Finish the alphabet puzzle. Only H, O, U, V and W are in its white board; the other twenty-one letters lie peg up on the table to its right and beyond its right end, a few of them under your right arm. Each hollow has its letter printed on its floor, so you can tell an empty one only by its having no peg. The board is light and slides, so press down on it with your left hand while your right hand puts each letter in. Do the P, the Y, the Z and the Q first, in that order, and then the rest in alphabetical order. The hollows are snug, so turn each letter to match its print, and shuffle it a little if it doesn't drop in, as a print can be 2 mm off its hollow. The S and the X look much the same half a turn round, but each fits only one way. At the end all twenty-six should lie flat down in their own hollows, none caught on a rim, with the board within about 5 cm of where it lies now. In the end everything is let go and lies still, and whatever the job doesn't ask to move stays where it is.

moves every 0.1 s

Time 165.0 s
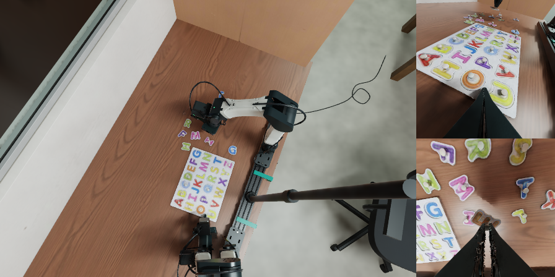C574 R506763342488599507547500588008 L501775241500548588599488507000

R480499459495518500493 L503519489486501498500
R485499467495516500493 L503519489486501498500
R486499467495517500493 L503519488486501498500
R485499464495518499493 L503519488486501498500
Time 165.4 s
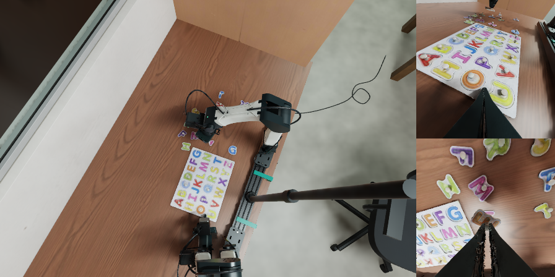C574 R500763332488599505558503581008 L501775241500548588599488507000

R482499458495519499493 L503519488486501498500
R487499467496516499493 L503519489486501498500
R487499467496517498493 L503519489486501498500
R486499464496518498493 L503519489486501498500
